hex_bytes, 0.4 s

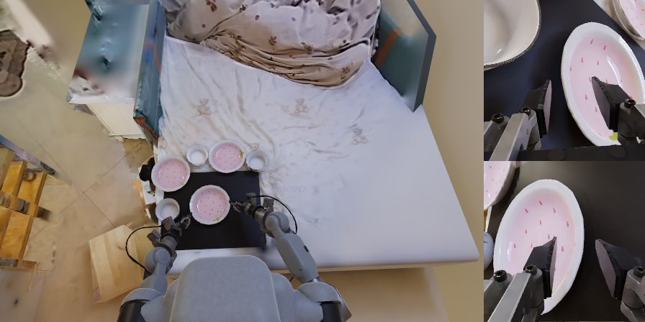R -25 1293 385, -62 64 46, 77 62 16, 37. L -243 1294 317, 25 65 72, 73 -61 30, 37. Camera 1367, 1 90 43, 100 -1 0

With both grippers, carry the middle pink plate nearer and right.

7ED80D968802804801A407FF7ED967805807805A36
